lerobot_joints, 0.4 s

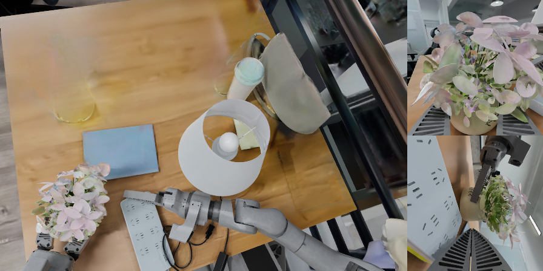R joints -65 7 -39 -69 -84 22 13, 544 354 61, 46 85 -25, 12 22 97, 0. L joints 99 67 6 -61 -63 -18 -51, 539 501 48, 83 -45 -33, -48 -88 0, 105. Camera 408 293 878, 29 -23 -93, -29 -95 14
{"right_j1.pos": -65.1, "right_j2.pos": 6.9, "right_j3.pos": -39.0, "right_j4.pos": -69.5, "right_j5.pos": -83.7, "right_j6.pos": 22.1, "right_j7.pos": 13.4, "right_grip.pos": 0, "left_j1.pos": 99.0, "left_j2.pos": 67.3, "left_j3.pos": 6.3, "left_j4.pos": -61.3, "left_j5.pos": -63.0, "left_j6.pos": -17.7, "left_j7.pos": -50.5, "left_grip.pos": 88}

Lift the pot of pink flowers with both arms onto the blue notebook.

{"right_j1.pos": -62.3, "right_j2.pos": 6.7, "right_j3.pos": -42.4, "right_j4.pos": -66.7, "right_j5.pos": -81.3, "right_j6.pos": 20.1, "right_j7.pos": 12.3, "right_grip.pos": 0, "left_j1.pos": 97.6, "left_j2.pos": 66.8, "left_j3.pos": 6.9, "left_j4.pos": -61.2, "left_j5.pos": -61.6, "left_j6.pos": -17.7, "left_j7.pos": -52.2, "left_grip.pos": 55}
